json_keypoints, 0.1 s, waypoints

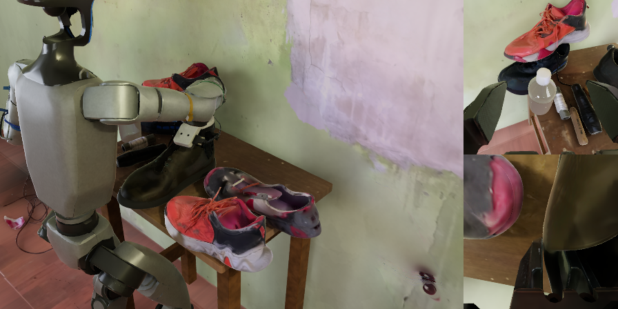R 300 -81 76, 3 -8 -100, -17 98 -8, 14. L 230 269 212, 87 -40 -29, -40 -91 7, 82. Camera -494 -844 785, 64 54 -54, 65 -76 0
{"right": {"points": [297.1, -72.3, 195.9, 302.9, -98.1, 77.7, 297.2, -64.8, 75.0]}, "left": {"points": [125.6, 317.4, 245.8, 209.5, 222.5, 215.3, 250.3, 315.5, 207.9]}}

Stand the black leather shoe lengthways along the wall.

{"right": {"points": [300.2, -71.4, 217.2, 305.2, -89.5, 98.3, 301.6, -69.8, 96.8]}, "left": {"points": [125.6, 317.4, 246.0, 209.5, 222.4, 215.4, 250.3, 315.3, 208.1]}}
